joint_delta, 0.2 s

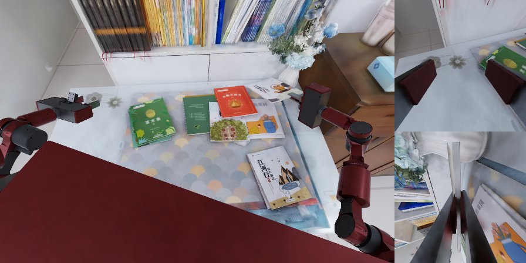R joints 135 -90 -78 -46 55 55 17, 768 -182 118, 68 63 -37, -27 -25 -93, 4. L joints -59 -70 71 -139 -22 54 -7, 430 607 143, 85 3 -53, 4 -100 0, 69. Torso joints 564. Base. Head 19 57. Camera 91 18 725, 51 18 -84, 33 -94 0

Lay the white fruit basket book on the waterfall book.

R495500499486500503506496 L500500500500500500500501 B500500500 E500500
